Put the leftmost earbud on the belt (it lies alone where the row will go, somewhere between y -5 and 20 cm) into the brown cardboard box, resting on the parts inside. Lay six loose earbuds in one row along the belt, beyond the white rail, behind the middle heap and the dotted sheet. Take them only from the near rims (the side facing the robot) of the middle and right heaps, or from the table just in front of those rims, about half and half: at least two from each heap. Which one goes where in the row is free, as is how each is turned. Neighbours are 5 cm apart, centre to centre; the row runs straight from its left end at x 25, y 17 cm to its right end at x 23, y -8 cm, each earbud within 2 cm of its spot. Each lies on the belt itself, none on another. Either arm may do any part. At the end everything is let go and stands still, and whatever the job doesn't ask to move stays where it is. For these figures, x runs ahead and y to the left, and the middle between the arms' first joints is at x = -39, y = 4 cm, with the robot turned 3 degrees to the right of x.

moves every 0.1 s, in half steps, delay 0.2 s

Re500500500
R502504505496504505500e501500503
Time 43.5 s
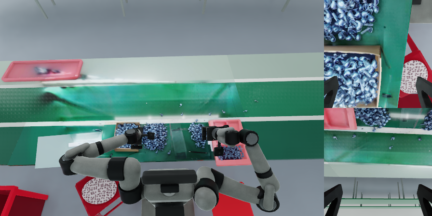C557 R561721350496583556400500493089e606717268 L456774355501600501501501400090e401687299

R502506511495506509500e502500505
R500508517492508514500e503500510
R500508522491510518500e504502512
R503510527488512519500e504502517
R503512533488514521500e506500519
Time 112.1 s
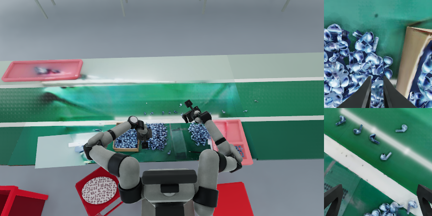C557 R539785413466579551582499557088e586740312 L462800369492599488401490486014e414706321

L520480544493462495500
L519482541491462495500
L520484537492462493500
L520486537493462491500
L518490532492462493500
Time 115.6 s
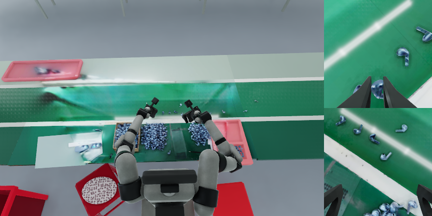C557 R539785413466579551582499557088e586740312 L481806433540578548578499438014e444736331

L516508519503498499500
L516498519505498498500
L514492518
L510494512
L507500509
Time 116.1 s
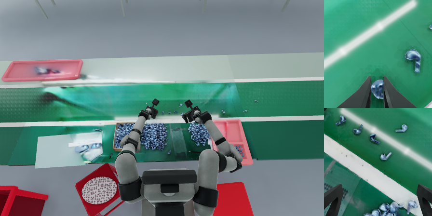C557 R539785413466579551582499557088e586740312 L482813435538577550581499441014e451735334

L508496512e517482513
L511490511
L508494507
L506496507
L507496505500502500526
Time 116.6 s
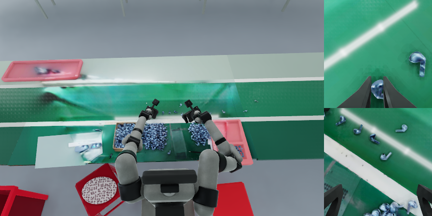C557 R539785413466579551582499557088e586740312 L482815436538577551581499441014e454733335

L507492505500502500526
L507490505501502498517
L504490506
L506488507
L504490506
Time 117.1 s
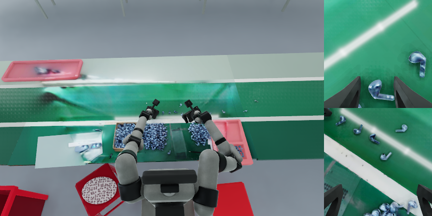C557 R539785413466579551582499557088e586740312 L482815436538577551580499441038e455733336

L502492505
L500494504
L501496503
hold
hold
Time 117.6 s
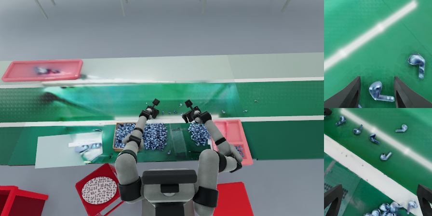C557 R539785413466579551582499557088e586740312 L482815437539577551580499440038e455732336

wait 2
L500496500
L500490500
L501478503
L493474502
L489468502
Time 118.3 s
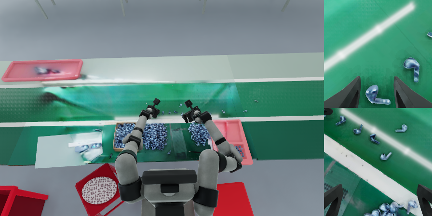C557 R539785413466579551582499557088e586740312 L484813437540576551580498440038e454732336

L489464502
L489456496499496504540
L486446491499496504540
L470442467495490507537
L448446446490484509518
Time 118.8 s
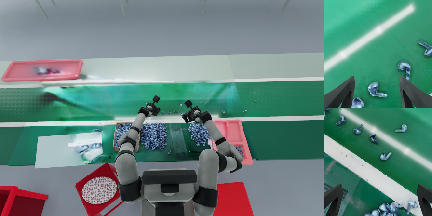C557 R539785413466579551582499557088e586740312 L484803437539577551581498441061e446733333

L450468445491488507507
L460496453493494506500
L472504462495496502500
L481498471
L485498477497498501500
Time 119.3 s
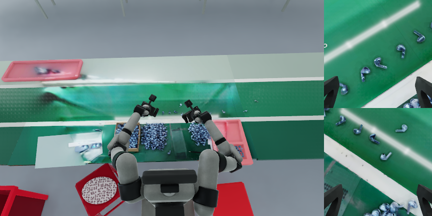C557 R539785413466579551582499557088e586740312 L476791428532580550585500447088e434734327

L486498482
L489500483
L491502484497498501500
L489502485
L490502486
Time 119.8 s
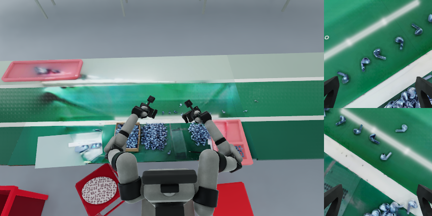C557 R539785413466579551582499557088e586740312 L474789424531581550585500448088e430735324

L490500486497498501500
L492504488
L497504492
L498506493
L498506493
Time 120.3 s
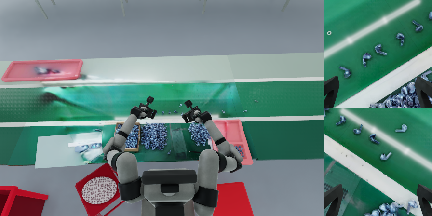C557 R539785413466579551582499557088e586740312 L472788422530581550586500448088e428735323

L498506493
L498506493
L498504495
hold
hold
hold
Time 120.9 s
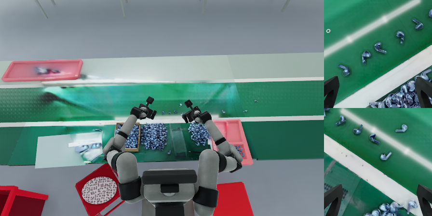C557 R539785413466579551582499557088e586740312 L472789421530582549586499449088e428736323

hold
hold
hold
hold
hold
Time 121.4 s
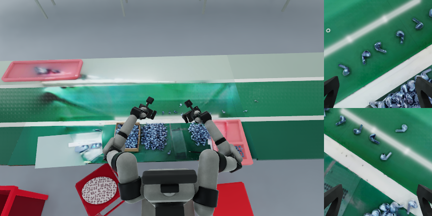C557 R539785413466579551582499557088e586740312 L472789421530582549586499449088e428736323

hold
hold
hold
hold
hold
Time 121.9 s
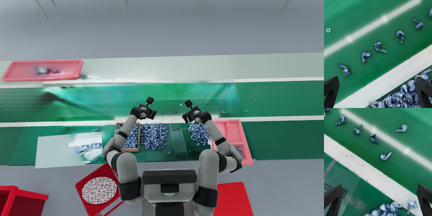C557 R539785413466579551582499557088e586740312 L472789421530582549586499449088e428736323

done
